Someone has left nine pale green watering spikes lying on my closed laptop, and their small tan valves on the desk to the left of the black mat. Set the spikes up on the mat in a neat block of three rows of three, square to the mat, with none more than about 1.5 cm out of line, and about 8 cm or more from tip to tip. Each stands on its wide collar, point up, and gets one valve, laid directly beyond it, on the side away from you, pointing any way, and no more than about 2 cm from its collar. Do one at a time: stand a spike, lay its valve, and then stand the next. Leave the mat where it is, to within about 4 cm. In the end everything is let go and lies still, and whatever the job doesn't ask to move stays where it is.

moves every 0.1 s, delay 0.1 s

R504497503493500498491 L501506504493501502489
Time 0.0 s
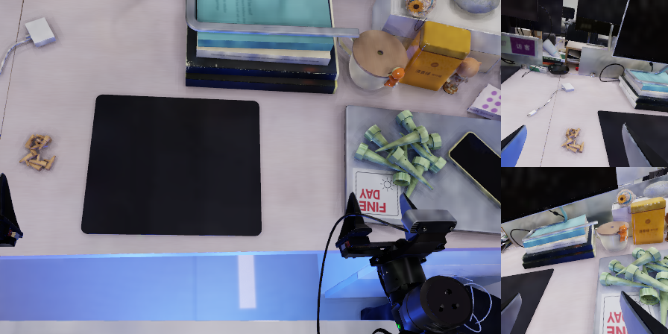C567 R568678313486512598596526511088 L426666312508507599598482494088

R507493506486500496491 L502512508485501505489
R509487509483499495486 L503516510482502507483
R510487511482498494490 L502518511482502508488
R513490512481497494486 L502521512481502508482
R513491512481497494490 L502520513482503507487
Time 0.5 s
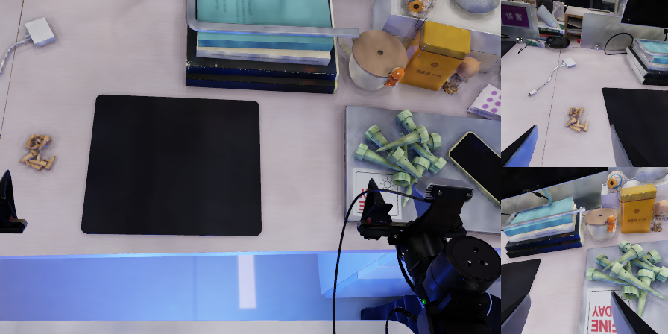C567 R573674317490536593598521503069 L428674316509534594599488495064

R514493513480497495486 L502520512482503507482
R514495513480497495490 L502520512482503507488
R515499513480497495486 L502520512482504507482
R516502512480496495490 L502520511482504507487
R517504512480496495486 L503520510482505506482
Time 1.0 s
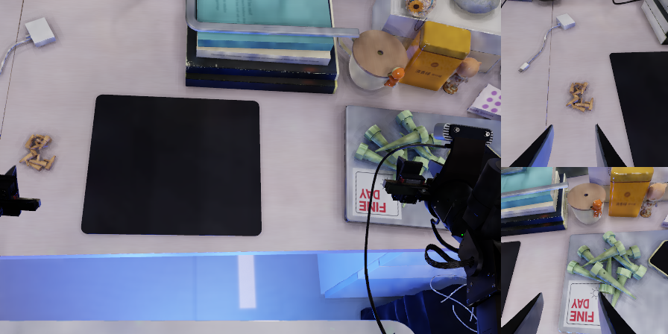C567 R582670325492565575599513499046 L429685322509563577600495492035

R517506511479497495491 L502521510482505506488
R516510511479497495493 L502522510482505506491
R516512510480497495500 L503521509482505506500
R509508504487498497500 L501512505488504504500
R508507502488498498500 L501511504490503503500
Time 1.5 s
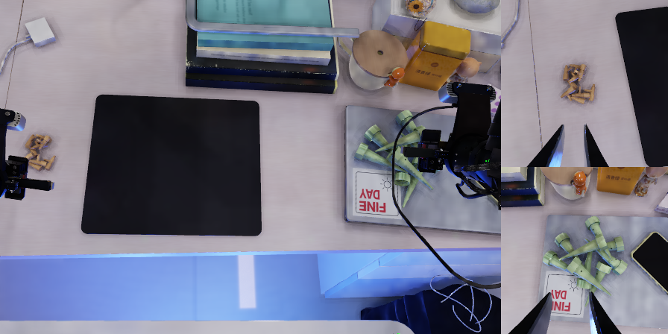C567 R590674332495586551600505500033 L430695327508583555599500485017

R508507504488498498500 L501512505489503503500
R508509504488498498500 L501513504489504503500
R505506501491499498500 L500508501492503502500
R504505500493499499500 L501506501493503502500
R504505500493499499500 L501506502493502502500
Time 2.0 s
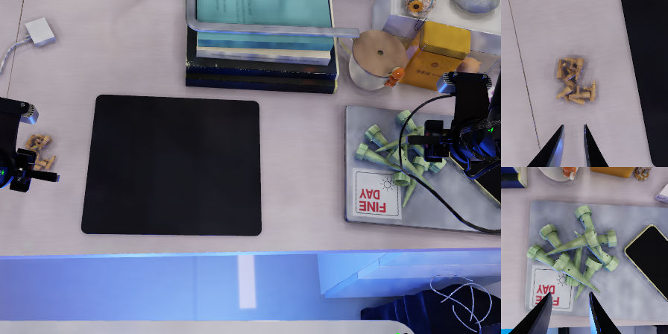C567 R594677334498593537600502502033 L430700329508591541598500481017

R504505501492499499500 L501507501493503502500
R504504501492499499500 L500507500492503502500
R504505501492499499500 L500506501492503502500
R503504500493499499500 L501505500494502501500
R500502498495499499500 L501503498496501501500
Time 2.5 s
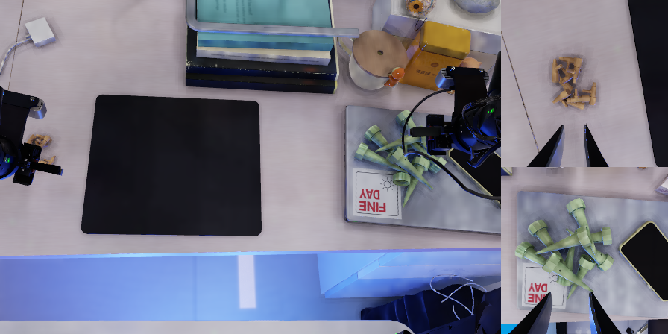C567 R596679336499597526600500502033 L431703330507595531598500478017

R498500497 L500501498
R498499498
R499499498
R499500498
R499500498
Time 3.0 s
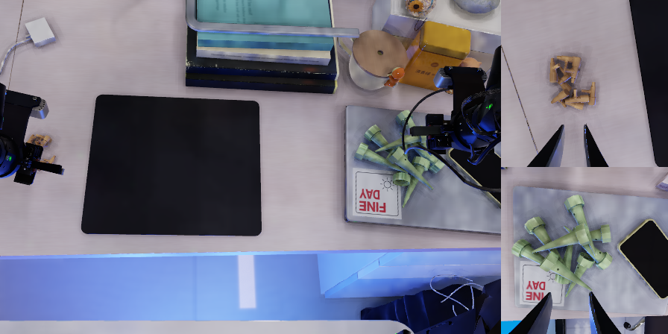C567 R596679336500597523600499503033 L431704330507596529598499478017

hold
hold
hold
hold
R499505508498496494500 L501498501500502500500
R498511515495492487500 L501496502500504500500
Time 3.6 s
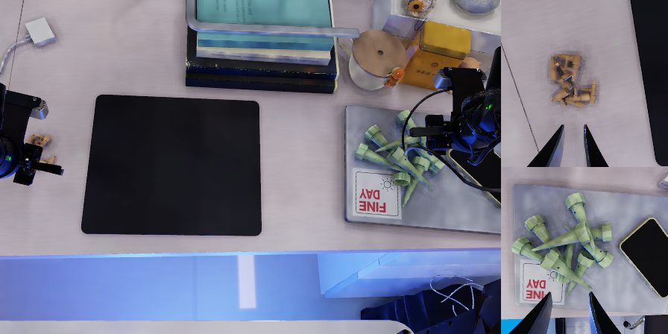C567 R596679336501597522600498504033 L431703330507596528597500477017

R499516521493490484500 L501494503500505500500
R502517523492491483500 L500494503500505500500
R503510515495495489500 L501497502500503499500
R502509512495495489500 L502497502499503499500
R502508513494494489500 L502497503499503499500
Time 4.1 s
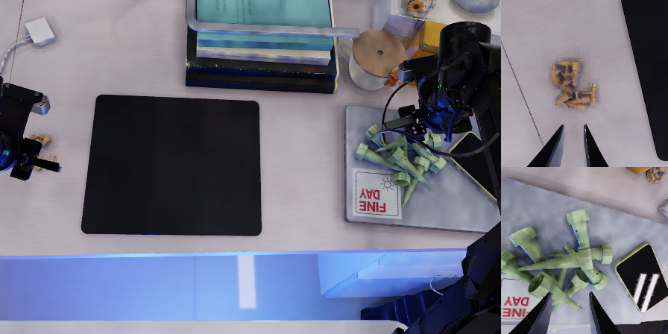C567 R594686345518597513596480519033 L431701332507596528596501471017

R501510512494494490500 L501497503500503499500
R502505504490474491500 L501498505500504499500
R503500500487454492500 L502499507500504499500
R502500499483441492500 L502502507500505498500
R502500500483441493500 L502504506500505498500
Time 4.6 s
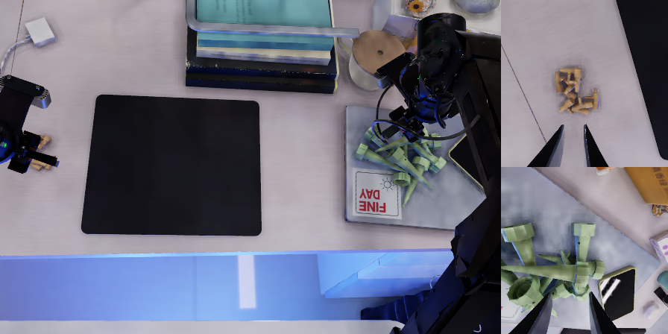C567 R595688348527596509577473558033 L430700334509596527594501466017

R502499500489460495500 L502503505500504499500
R501500500489460495500 L502502505501503499500
R501499500486451494500 L501504506501504499500
R501499499489462495500 L502503504501503499500
R501499499488459495500 L502503504501503499500
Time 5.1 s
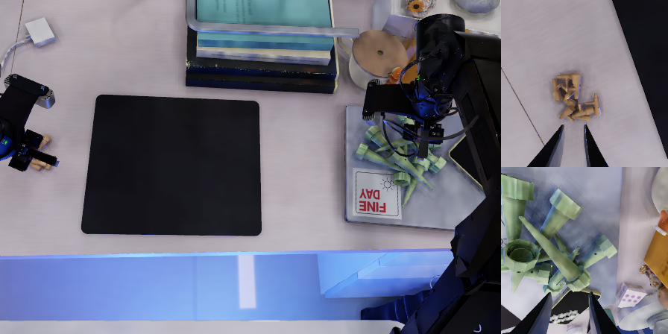C567 R594689349527596509514487598033 L430702336510596525592500461017

R501499499486449494500 L502504505501504498500
R501499499489463496500 L502503504501503498500
R501499499495484498500 L502500503
R502499499499496499500 L502499502
R502500498 L502499502
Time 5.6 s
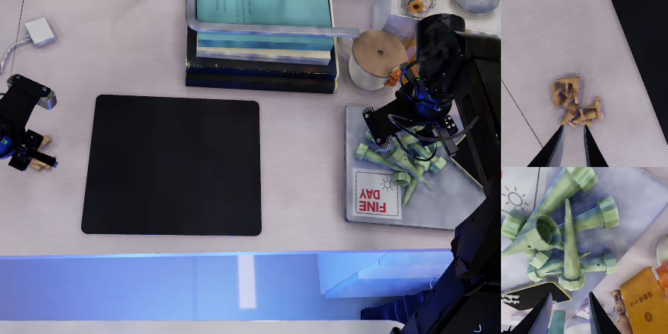C567 R594688349527596509466501594033 L430704337512596525591500458017

R501500498 L502499502
hold
hold
hold
hold
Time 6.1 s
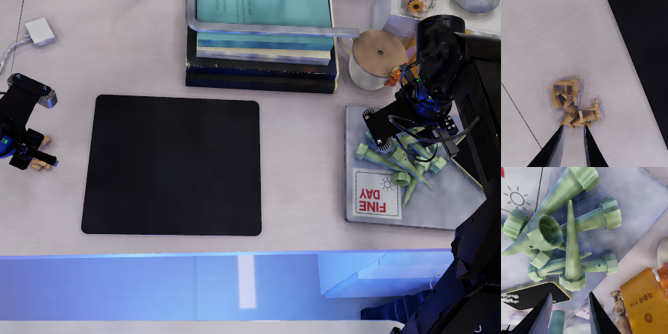C567 R594689349527596509465501594033 L431704337513596526591499458017

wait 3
R501504501501500496500 L502501504493500504500
R501507501503500493500 L504503507487500507500
R500510502504500491500 L504505507482500509500
R500511503504500491500 L503507505480499509500
R501512503505500490500 L503506505481499509500
R501513503505500490500 L503506503482499509500
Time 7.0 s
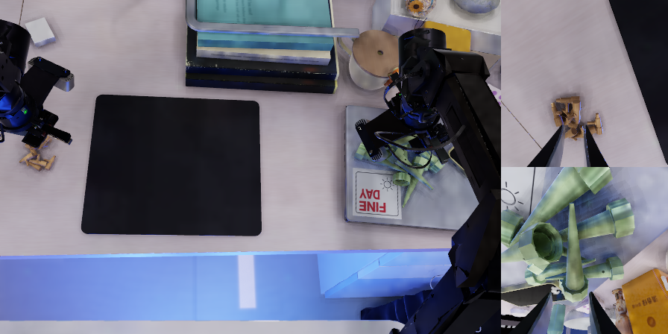C567 R595693348538592513464502593033 L433705344504600506590499456017

R501511504504501493500 L502506501482499510500
R501510504503501496500 L500507499481499510500
R501509502 L499510496487499507500
R500510501 L498512494493499504500
R499509501 L498509496497500502500
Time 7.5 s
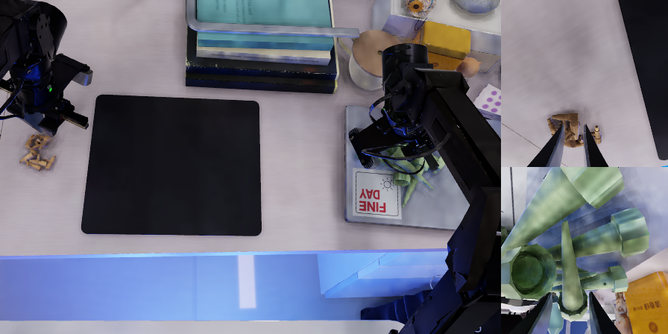C567 R595698349545588517464501593033 L435709347494599484590498457017

R499508501 L498508497
R499505501 L498505497
R499504501 L498503497
R499503500500500499476 L498501497499499502483
R499503500499500499476 L498501497499500502483
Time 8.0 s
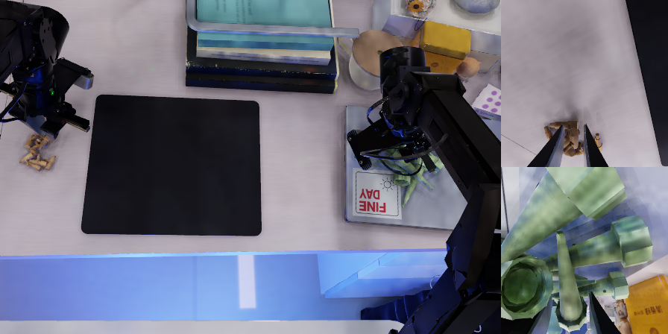C567 R595700349546587517464501593027 L435711347494598483590498457012

R500502500499500500487 L498501497499500502494
R500502500500500500492 L498501497499500502494
R500502500500500500492 L498501497499500502494
R500502500500500500492 L498500498
L498500498
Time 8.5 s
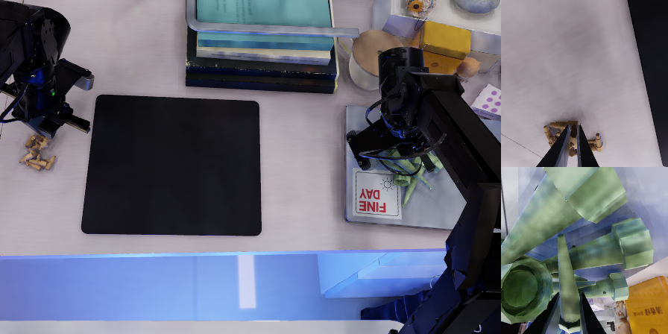C567 R595700349546587517464501593017 L435711346493598483590499456007

L499500498
R500495500 L499496499
R500488500 L500492499
R499483499497500506490 L500488499506500496494
R499480499495500512490 L499486499513500493494
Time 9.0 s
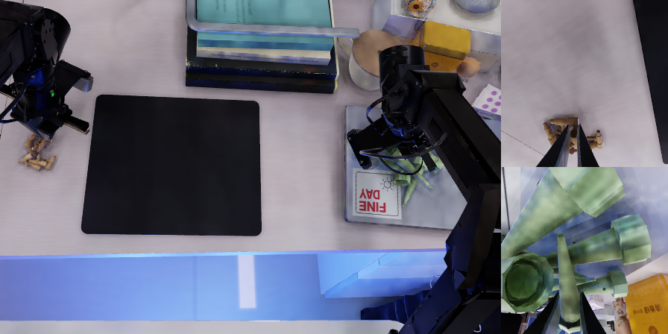C567 R595698349545588516464501593017 L434711345492598482590500457007

R498481498493500518490 L500485499518500491494
R497484496491499521490 L498488499519500491494
R495485495491499520490 L498490498518501491494
R495486494492498517490 L499492500516501492494
R494488495494498514490 L501493501513502493494
